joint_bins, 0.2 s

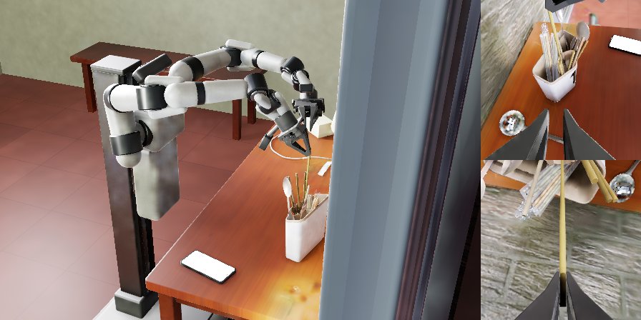R joints -109 31 -77 -79 -41 -46 -46, 578 -37 308, 62 0 -78, -16 98 -13, 5. L joints -69 73 -46 -109 60 20 -54, 525 126 303, 27 -80 -53, -96 -26 -11, 13. Torso joints 480. Base. Camera 1034 -1515 1133, -36 80 -49, 91 41 0

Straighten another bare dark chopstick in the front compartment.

131 150 133 124 118 121 155 0 128 128 128 128 128 128 128 36 128 128 128 128
